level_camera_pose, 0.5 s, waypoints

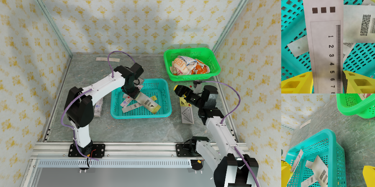R 234 687 412, -50 41 76, 70 71 7, 92. L -48 744 418, 10 99 12, 81 -1 -59, 34. Camera 855, 0 87 50, 100 0 0
R558672353450541576570571507092 L488686355510599512581499441034

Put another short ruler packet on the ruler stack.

R554664359441499581543585532092 L468676356504599514597500476029
